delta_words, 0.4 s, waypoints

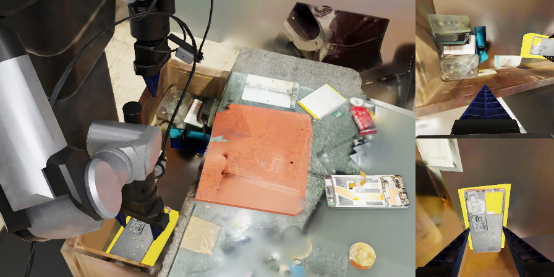R -146 998 539, 0 100 0, 91 0 -41, 73. L -128 907 855, 5 96 -29, -32 -26 -91, 0. Camera 869, 0 78 62, 100 0 0

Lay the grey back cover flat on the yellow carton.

R left 3 away 2 tipaway 0 close 10 L up 1 near 1 cw 1
